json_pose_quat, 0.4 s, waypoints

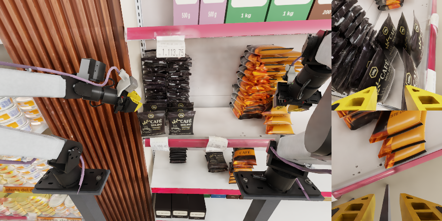R 176 -393 548, 47 -17 -87, -35 -94 0, 26. L 227 124 552, 43 -79 -44, -89 -30 -33, 28. Camera -271 -15 801, 86 6 -50, 5 -100 -4
{"right": {"position": [0.176, -0.393, 0.548], "rotation": [0.044, 0.951, -0.170, 0.256], "gripper": 0.026}, "left": {"position": [0.227, 0.124, 0.552], "rotation": [0.179, 0.634, -0.563, 0.499], "gripper": 0.028}}

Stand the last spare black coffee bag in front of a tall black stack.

{"left": {"position": [0.189, 0.184, 0.543], "rotation": [0.140, 0.789, -0.420, 0.426], "gripper": 0.029}}
